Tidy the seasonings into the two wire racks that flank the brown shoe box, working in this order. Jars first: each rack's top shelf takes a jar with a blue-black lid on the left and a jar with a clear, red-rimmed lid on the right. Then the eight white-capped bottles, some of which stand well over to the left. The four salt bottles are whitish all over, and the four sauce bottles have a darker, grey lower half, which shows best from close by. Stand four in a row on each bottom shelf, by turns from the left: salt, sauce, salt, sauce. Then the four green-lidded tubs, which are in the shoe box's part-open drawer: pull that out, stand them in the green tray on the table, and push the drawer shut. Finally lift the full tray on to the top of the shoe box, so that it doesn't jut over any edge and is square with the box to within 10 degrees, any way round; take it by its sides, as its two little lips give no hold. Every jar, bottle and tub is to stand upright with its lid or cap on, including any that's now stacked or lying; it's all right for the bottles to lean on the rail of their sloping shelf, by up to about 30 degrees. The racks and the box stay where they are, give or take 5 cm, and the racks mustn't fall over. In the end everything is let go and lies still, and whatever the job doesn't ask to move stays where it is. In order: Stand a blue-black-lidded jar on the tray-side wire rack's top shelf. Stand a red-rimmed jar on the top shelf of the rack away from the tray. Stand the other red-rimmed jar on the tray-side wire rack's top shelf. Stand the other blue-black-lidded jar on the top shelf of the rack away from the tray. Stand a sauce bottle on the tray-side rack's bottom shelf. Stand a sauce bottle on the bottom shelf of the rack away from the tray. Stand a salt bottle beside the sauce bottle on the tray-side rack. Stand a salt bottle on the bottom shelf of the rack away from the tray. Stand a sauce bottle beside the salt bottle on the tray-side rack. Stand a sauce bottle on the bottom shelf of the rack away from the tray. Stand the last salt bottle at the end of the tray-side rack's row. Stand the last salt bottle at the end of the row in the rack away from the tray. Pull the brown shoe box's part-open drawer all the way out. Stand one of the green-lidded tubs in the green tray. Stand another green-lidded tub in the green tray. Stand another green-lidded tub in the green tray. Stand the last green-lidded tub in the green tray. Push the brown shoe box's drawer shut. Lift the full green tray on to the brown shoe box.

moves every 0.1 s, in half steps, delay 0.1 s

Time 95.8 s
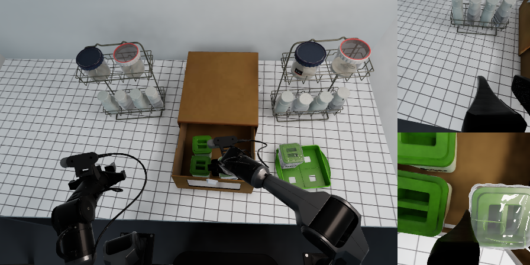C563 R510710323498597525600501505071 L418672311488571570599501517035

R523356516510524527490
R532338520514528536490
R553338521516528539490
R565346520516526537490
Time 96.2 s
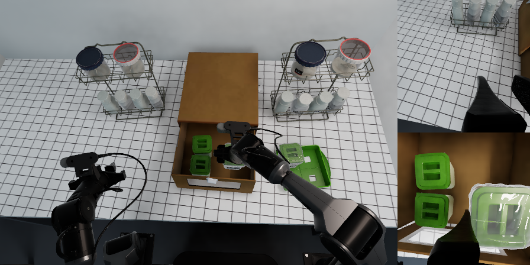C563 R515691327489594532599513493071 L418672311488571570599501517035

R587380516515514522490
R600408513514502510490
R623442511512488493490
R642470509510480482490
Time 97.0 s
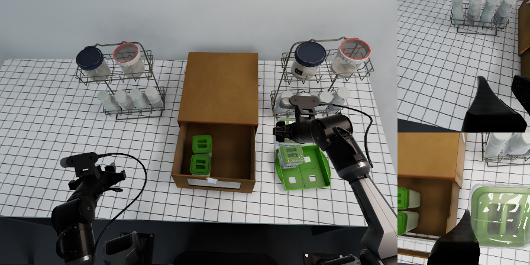C563 R561675335494591542600507501071 L418672311488571570599501517035

R632552498484474474490
R620570498478478478490
R585584497480486491490
R555588501484494500490
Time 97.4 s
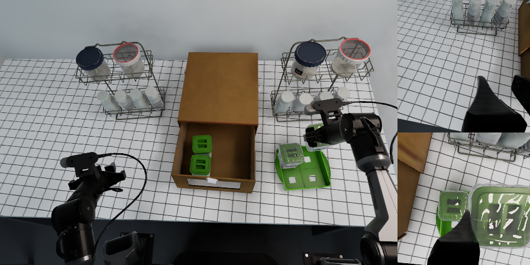C563 R581685334502595532599494511071 L418672311488571570599501517035

R523572506490502508490
R504558507493506511490
R492530506498506508490
R490508506503502507490
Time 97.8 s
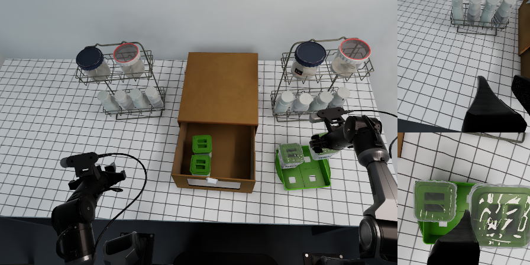C563 R588699334501597524599496511071 L418672311488571570599501517035

R488496505
R488492505
R490492506
R491490504
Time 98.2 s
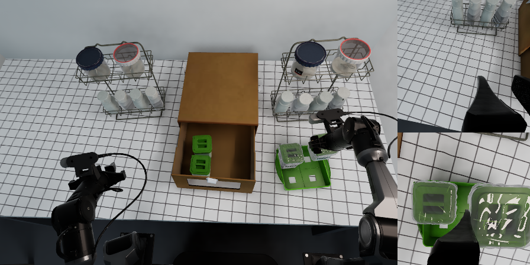C563 R587700334500597524599497511070 L418672311488571570599501517035

R491490504
R495492505
R495492503
R497492503
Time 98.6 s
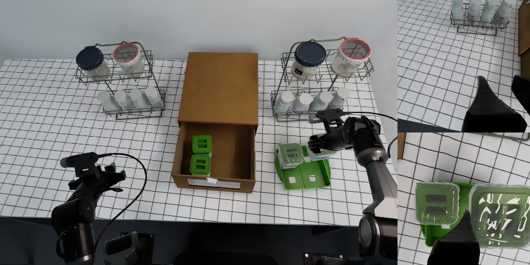C563 R587699334499597525599499510070 L418672311488571570599501517035

R498494501
R498496501
hold
hold
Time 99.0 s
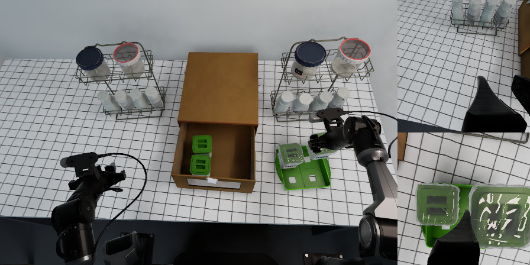C563 R586699335499597526599498510070 L418672311488571570599501517035

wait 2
R494518501498502501490
R487536501497504505490
R489548502497504505490
R494556501497504503490
R498556500
R500552498
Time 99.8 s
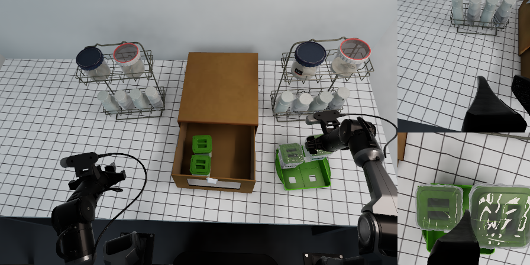C563 R585704335497597525600500510070 L418672311488571570599501517035

R500548498
R500546498
R500544500
R500542500
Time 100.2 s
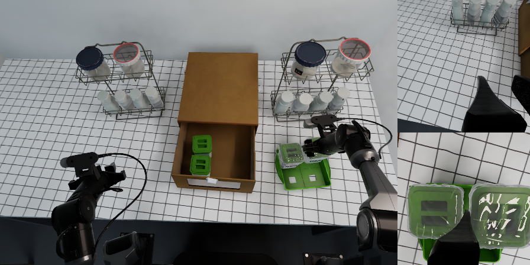C563 R585709335497597525600500509070 L418672311488571570599501517035

R500532498
R502524499
R502518499
R500516498
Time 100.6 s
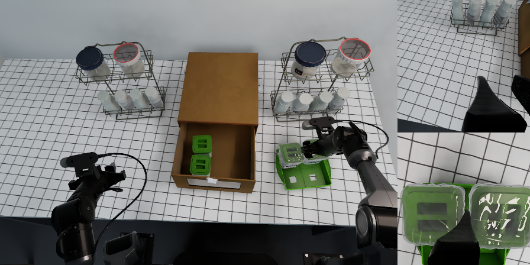C563 R585712335497597525600501509070 L418672311488571570599501517035

R501514496
R501514496
R501512496498500501514
R500508498498500501509
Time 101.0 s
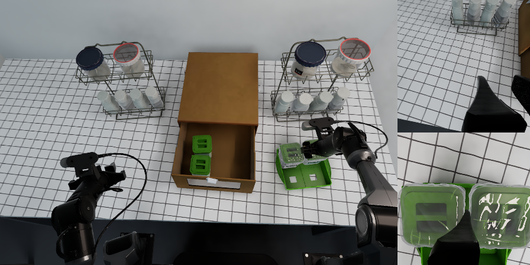C563 R585713335497597525600501509071 L418672311488571570599501517035

R500504498498500500507
R500504498
R500504498
hold
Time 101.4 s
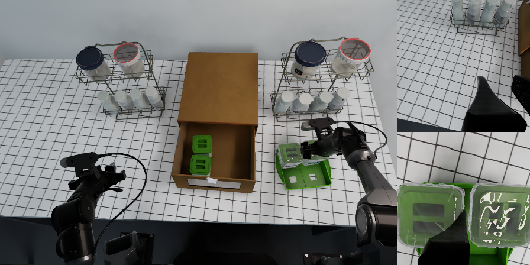C563 R584714335497597525600501509079 L418672311488571570599501517035

R502482492
R501462488
R498440483
R496426481
R475422486501502502500
R453422489501504502500
